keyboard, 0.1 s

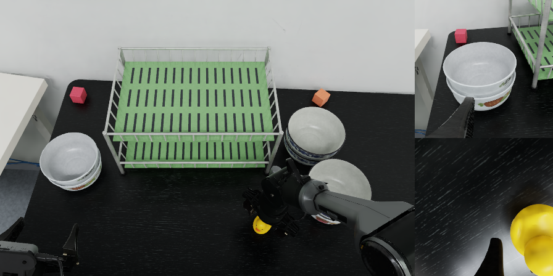R 148 808 263, -2 100 3, 75 3 -66, 64. L -299 658 197, 6 30 95, 99 9 -9, 100. Camera 859, 1 85 52, 100 -1 0

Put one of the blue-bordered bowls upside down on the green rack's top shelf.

R> f1
